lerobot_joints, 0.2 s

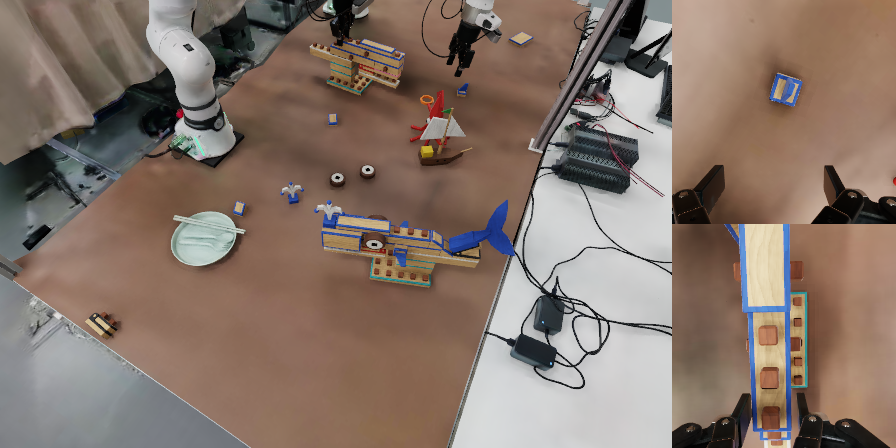R joints 68 14 0 -118 0 131 71, 213 18 173, 0 0 -100, -5 -100 0, 42. L joints -27 42 -4 -84 -9 125 -60, 611 142 100, -8 -15 -98, 59 -80 7, 84. Camera 838 -1160 901, -28 50 -82, 88 48 -1
{"right_j1.pos": 67.8, "right_j2.pos": 13.5, "right_j3.pos": 0.3, "right_j4.pos": -118.1, "right_j5.pos": -0.3, "right_j6.pos": 131.5, "right_j7.pos": 71.2, "right_grip.pos": 48, "left_j1.pos": -26.7, "left_j2.pos": 42.4, "left_j3.pos": -4.4, "left_j4.pos": -83.5, "left_j5.pos": -8.6, "left_j6.pos": 125.0, "left_j7.pos": -60.4, "left_grip.pos": 95}

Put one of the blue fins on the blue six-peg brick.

{"right_j1.pos": 67.8, "right_j2.pos": 13.6, "right_j3.pos": 0.3, "right_j4.pos": -118.0, "right_j5.pos": -0.3, "right_j6.pos": 131.5, "right_j7.pos": 71.2, "right_grip.pos": 48, "left_j1.pos": -28.6, "left_j2.pos": 47.9, "left_j3.pos": -2.7, "left_j4.pos": -74.3, "left_j5.pos": 0.5, "left_j6.pos": 121.0, "left_j7.pos": -50.6, "left_grip.pos": 95}
